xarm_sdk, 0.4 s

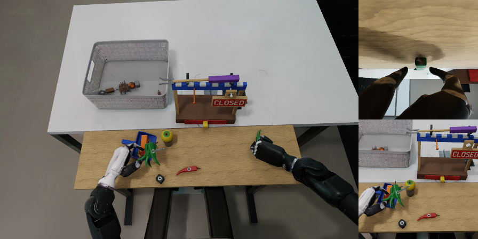R 453 -304 16, 76 -8 -64, 10 100 0, 33, tips 2 88 168, 2 139 186, -10 96 122, -27 101 119, -48 106 117. L 413 134 95, 33 -81 -49, 93 17 33, 15, tips -4 107 162, -3 144 171, 7 109 114, 24 112 115, 42 111 114. Camera 146 -12 862, 45 2 -89, -4 -100 -4
right.set_servo_cartesian([453.3, -303.5, 15.6, 179.8, 50.1, 174.1])
right.set_gripper_position(304)
right.move_thumb(2.4, 87.7, 167.6)
right.move_index(1.7, 139.5, 185.9)
right.move_middle(-10.4, 95.9, 121.6)
right.move_ring(-27.3, 101.2, 119.4)
right.move_little(-47.9, 105.7, 117.2)
left.set_servo_cartesian([412.7, 134.1, 94.7, 146.0, 53.6, 72.2])
left.set_gripper_position(136)
left.move_thumb(-4.1, 107.0, 162.4)
left.move_index(-2.9, 144.0, 171.0)
left.move_middle(6.6, 109.4, 114.1)
left.move_ring(24.3, 112.2, 115.2)
left.move_little(42.3, 110.8, 113.8)

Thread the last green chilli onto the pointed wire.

right.set_servo_cartesian([450.8, -303.4, 6.7, 180.5, 49.6, 174.6])
right.set_gripper_position(0)
right.move_thumb(2.5, 94.1, 165.3)
right.move_index(1.5, 130.5, 183.9)
right.move_ring(-27.2, 101.2, 119.3)
left.set_servo_cartesian([413.0, 132.1, 96.0, 145.7, 53.5, 71.3])
left.set_gripper_position(0)
left.move_thumb(-4.2, 106.3, 162.7)
left.move_index(-2.9, 143.3, 170.8)
